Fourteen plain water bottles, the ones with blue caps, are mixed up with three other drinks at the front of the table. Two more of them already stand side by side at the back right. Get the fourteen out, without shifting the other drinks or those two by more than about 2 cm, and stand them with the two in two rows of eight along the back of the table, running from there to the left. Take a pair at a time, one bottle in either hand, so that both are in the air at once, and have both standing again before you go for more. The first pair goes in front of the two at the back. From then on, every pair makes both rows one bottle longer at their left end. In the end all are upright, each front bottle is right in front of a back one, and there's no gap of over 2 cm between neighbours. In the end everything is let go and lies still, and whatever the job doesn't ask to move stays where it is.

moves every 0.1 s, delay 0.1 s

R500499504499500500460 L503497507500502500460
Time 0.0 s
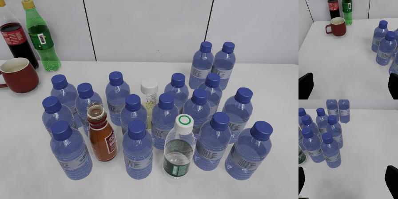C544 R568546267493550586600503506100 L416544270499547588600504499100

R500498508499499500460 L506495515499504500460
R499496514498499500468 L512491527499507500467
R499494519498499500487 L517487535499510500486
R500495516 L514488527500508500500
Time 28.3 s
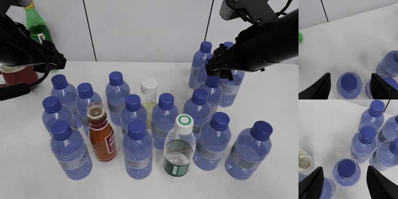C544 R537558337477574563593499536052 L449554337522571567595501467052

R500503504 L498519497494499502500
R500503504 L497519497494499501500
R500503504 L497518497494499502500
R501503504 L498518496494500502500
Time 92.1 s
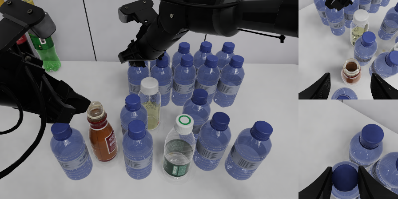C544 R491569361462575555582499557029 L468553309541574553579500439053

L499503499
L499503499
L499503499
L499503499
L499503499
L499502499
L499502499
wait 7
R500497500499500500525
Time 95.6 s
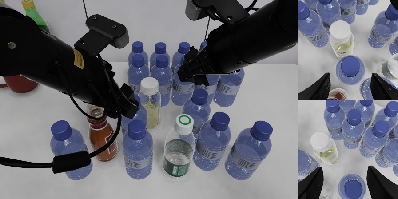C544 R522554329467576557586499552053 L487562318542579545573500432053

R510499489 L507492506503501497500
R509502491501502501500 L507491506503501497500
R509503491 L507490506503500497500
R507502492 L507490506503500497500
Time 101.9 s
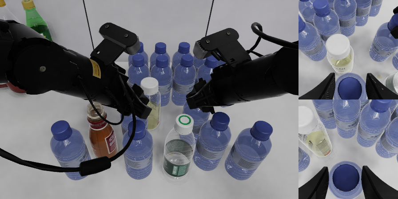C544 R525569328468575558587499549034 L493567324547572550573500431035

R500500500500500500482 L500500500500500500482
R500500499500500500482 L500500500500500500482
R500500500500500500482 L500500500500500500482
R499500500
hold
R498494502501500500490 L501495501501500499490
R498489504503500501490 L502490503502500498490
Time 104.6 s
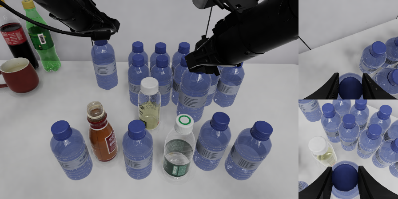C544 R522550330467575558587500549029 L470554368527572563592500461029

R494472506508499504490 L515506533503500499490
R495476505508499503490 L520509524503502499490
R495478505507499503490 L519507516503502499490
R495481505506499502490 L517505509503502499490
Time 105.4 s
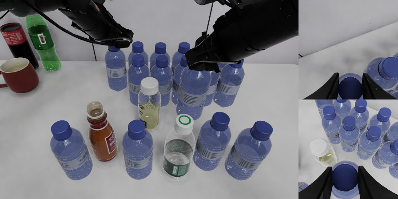C544 R522549330467574558587500549029 L476566379527574562592500460029

R496486504505499502490 L505495503503501499490
R496487504505499502490 L505496502
R496488504505499502490 L505499501502501500490
R496488504505499502490 L504501500
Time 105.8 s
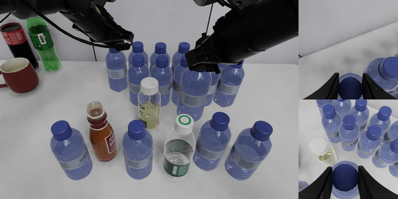C544 R522550330467575558587500549029 L476567379527574562592500460029

R496488505505499502490 L504503499500501500490
R495487505505499502490 L504503499
R495486506505500502490 L504503499
R495486506505500502490 L504503499
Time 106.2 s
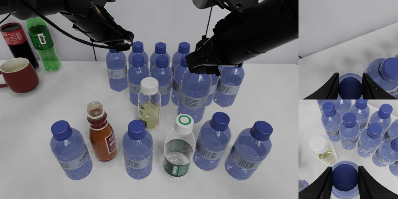C544 R523550330467575557587500550029 L476567380527573562592500460029

R495486505505499502490 L504503499
R495485505506499502490 L504503499
R495485506506499502490 L504503499
R495485506506499502490 L504503499
R495485506506499502490 L503502499
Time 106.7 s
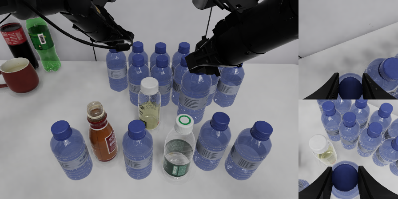C544 R522551330468576557587500549029 L476567380527573562592500460029

R495485506506499502490 L503502499
R495485506506499502490 L503502499
R495485506506499502490 L502502499
R495485506506499502490 L502502499
R495485506506499502490 L502502499
R496485506505500502490 L502502499
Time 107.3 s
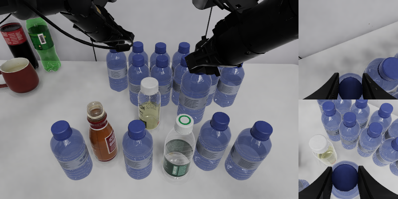C544 R522551330467575557587500549029 L476567380527573562591501459029

R496487505505500502490 L502502499
R497490504503500502490 L502502500
R498492502 L502502500
R499493502 L502502499
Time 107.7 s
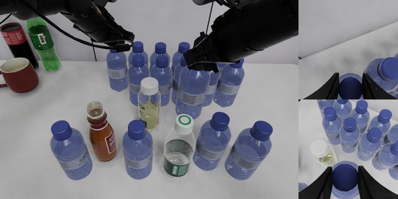C544 R522549331467574559587499550029 L476567380527573562591501459029

R499493502 L501502499
R499493502 L501502499
R499493502 L501502499
R499493502 L501502499
R499493502 L501502499
R499494501 L501502499
R500496501 L501502499
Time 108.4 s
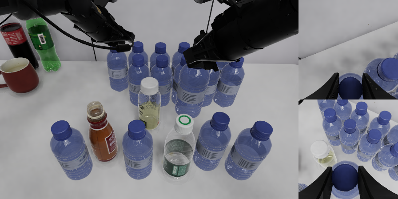C544 R521548331467573559587499550029 L477567380527573562591501459029

R500496501
R500496501
R500496501
R500496501
R500496501
R500496501
R500496500
R499497500
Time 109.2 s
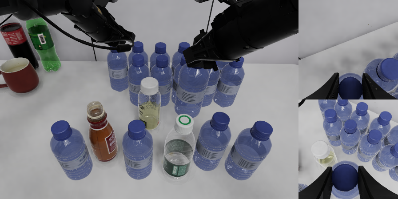C544 R521548331466573559587499550029 L477567380528573562591500459029

hold
hold
hold
L500497499499500500525
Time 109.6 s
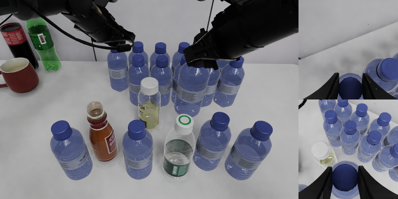C544 R521548331466573560587499550029 L477567380528573562591500459029

L500493499499499500525
L497485494499499500518
L492476491
L485471480
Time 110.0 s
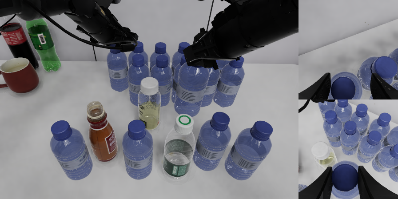C544 R521548331466573560587499550029 L478567378528575560592498460052

L481470470502501501500
L483476471502501502500
L485481470503502502500
L487484466504502501500
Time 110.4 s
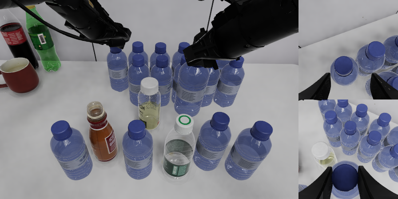C544 R521548331466573560587499550029 L475561369528576559592498460052

L486486461504503501500
L488487471504502501500
R499495499 L488487471504503501500
R498490498500499500490 L488488468504503501500
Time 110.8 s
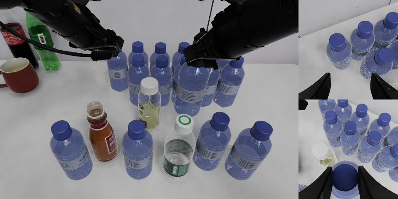C544 R521547331466572560587500550029 L473559355529576558590498457052

R496487497 L487489461504504501500
R497491496 L489490470504503501500
R495488494499497499490 L489490470504503501500
R494483493498497498490 L489490467504503501500
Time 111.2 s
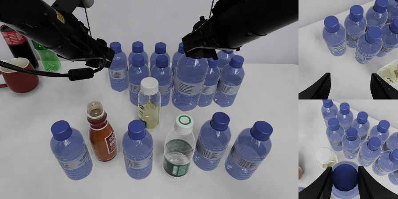C544 R520543331465571561586500550029 L471558344531576557589498455052

R492478492498496498490 L487491461504504501500
R494483493499497498490 L489491471504503501500
R489481493498496498490 L489492473504503501500
R482477494498495498490 L489492471503504501500
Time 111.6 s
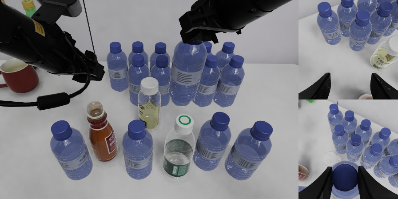C544 R517535330463571560585500553029 L469557332533576557588498452052

R480475495498494498490 L489492471503504501500
R473482500497493498490 L489493473503504502500
R468489504497493497490 L490494474503504502500
R466495505496493497490 L490495477502503502500
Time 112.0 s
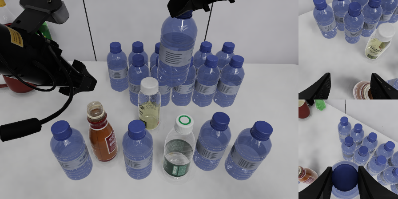C544 R510524330459570559582500558029 L467556323535575556586498449052

R463501507496493497490 L490496480502503502500
R461506510497494497490 L490497483502502502500
R458509512497494497490 L490497484502502502500
R470510508497495497490 L491498489502502502500
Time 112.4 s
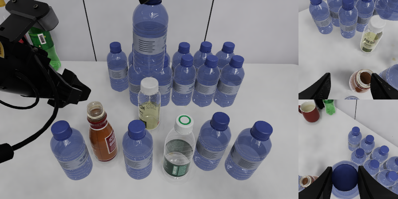C544 R497521334455571555577499563029 L466555317537574556585498447052

R472515509497496497490 L492498491502502502500
R471519512497496497490 L492498492502502502500
R465521516498496497490 L492498491502502502500
R474519510498497497490 L493498493502502503500
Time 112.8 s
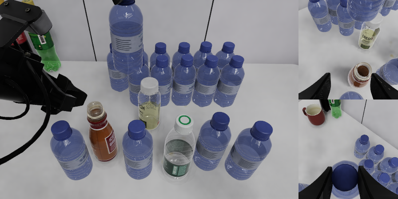C544 R487523339454571553575499566029 L465555314538574556584498446052

R478525510497498497490 L493498493501502502500
R479530512497498498490 L493498494
R476534517498498498490 L492498494502501502500
R482528512 L493498495
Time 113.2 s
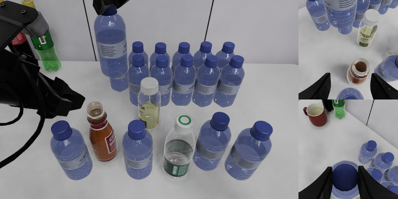C544 R479530343454573551573499568029 L465554312538574555583498445052

R484530512 L493498496
R485532513 L493498497
R484536517 L493499497502501502500
R488529513 L493499497501501503500
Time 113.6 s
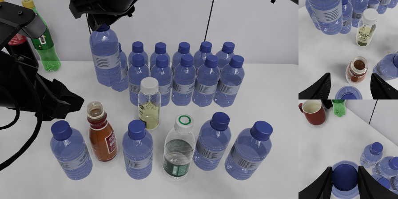C544 R474540348454573550573499568029 L465554311539574555583497445052

R493531514499501499490 L493498497502501503500
R496533516 L493498497502501502500
R498534519 L493497498
R506537521499503499490 L493498498
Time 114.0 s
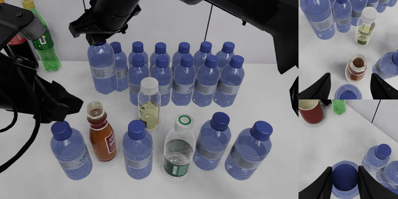C544 R470550352454573550573499569029 L465554310539574554583498444052

R514538522499505499490 L493498499
R517534520499505499490 L493498499502501502500
R514529516499504499490 L493498499502501502500
R511525512499503499490 L493498499
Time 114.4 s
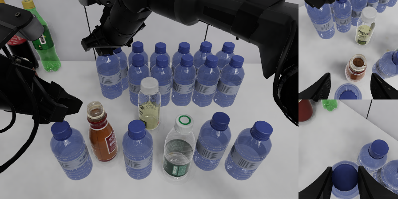C544 R473560358456573552576499565029 L465554310539574555583498444052

R509522508 L493498499
R508520506 L493499499
R507517504 L494499499
R506515502 L496500500
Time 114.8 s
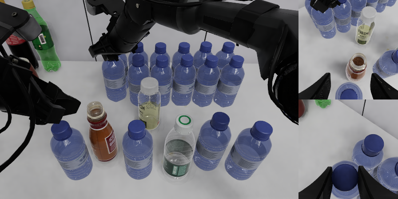C544 R475565361457573553577499564029 L464554309539574555582499443052

R505515500498500498490 L497500500
R504515499497500497490 L497500501
R504516499497500497490 L497500501
R505516499497500497490 L497500501
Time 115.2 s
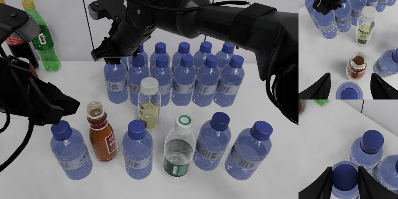C544 R476568361457574552577499564029 L464554309539574555582499443052

R505513499497500497490 L497500501
R505510499498500498490 L497500501
R505509499498500498490 L497500501
R505509499498500498490
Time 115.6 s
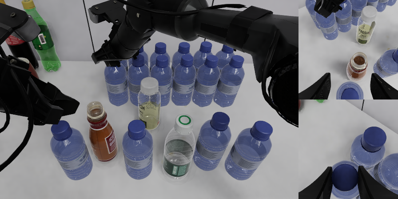C544 R476569361458575552577500564029 L464554309539574555582499443052

R505509499498500498490
R505509499498500498490
R505509499
R505509499498500498490
R505508499
R504508499
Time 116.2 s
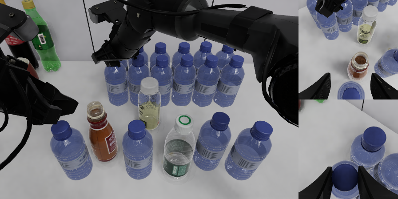C544 R476569361458574552577500564029 L463554309538574555582500443052

R504508499
R504507499
R504507499
R504507499
R504508499
R504508499
R504507499
R503507499
R503507499
R503507499
R502500499499500499525
R500493500500500500525 L500499500
R502487496500500499518 L500500499
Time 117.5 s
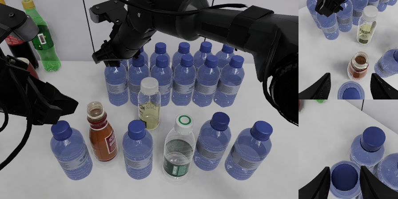C544 R476569361458574552577500564043 L463554309538574555582500443052

R504482492 L499500497
R511479483 L498500496
R518478476 L498500496
R515489479497500498500 L498501498
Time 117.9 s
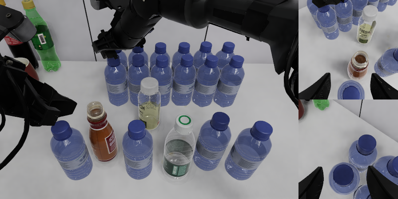C544 R478560360457573553577499563053 L463554309538574556582500443052

R519496478498501498500 L498501498
R525501475498501498500 L498502497
R530501473498502499500 L499501496
R532500473 L498502496
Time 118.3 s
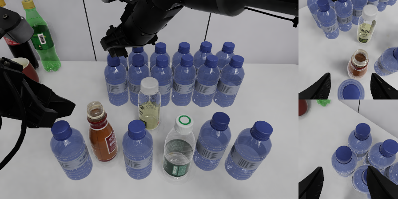C544 R485556352457573553578499563053 L462554308539574556582500443052

R533500473499503499500 L498501496
R534502471499503499500 L498502496
R522504480 L499501497
R523505481 L499501497
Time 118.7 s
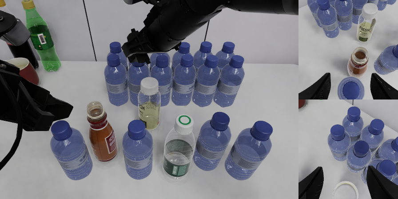C544 R496553343459573555579499561053 L462554307538574556582500443052

R526506478498503499500 L498501496
R532507472498503499500 L498502495
R522506480498502499500 L499502496
R523506481498503499500 L499501497
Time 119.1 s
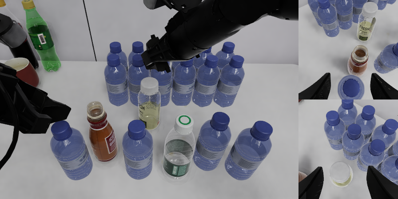C544 R505552336460572556581499559053 L461554306538574556583500444052

R527506478498504500500 L499501496
R532506472498504500500 L498501495
R523506481498503499500 L499501496
R523506480498503499500 L499501496
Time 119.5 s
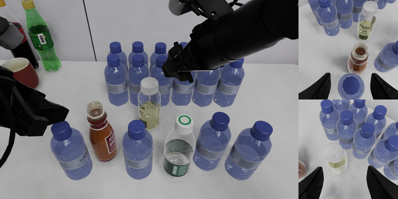C544 R514551329461572558583499556053 L460554305538573556583500444052

R526506477498504499500 L499501496
R533506472498505499500 L499501496
R523506481498503499500 L500501497
R524506481498504499500 L500501497
